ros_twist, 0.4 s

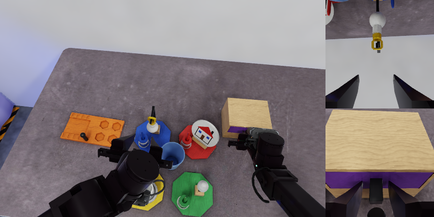R 495 -270 81, 82 1 -58, 2 -100 0, 35. L 352 77 280, 84 -5 -54, 7 100 2, 45. Camera 152 -4 782, 51 7 -86, 12 -99 -1

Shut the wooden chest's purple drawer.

right_twist: {linear: {x: -0.102, y: -0.002, z: 0.103}, angular: {x: 0.00, y: 0.00, z: 0.00}}
right_gripper: {position: 0.034}
left_twist: {linear: {x: 0.001, y: 0.000, z: 0.001}, angular: {x: 0.00, y: 0.00, z: 0.00}}
left_gripper: {position: 0.045}
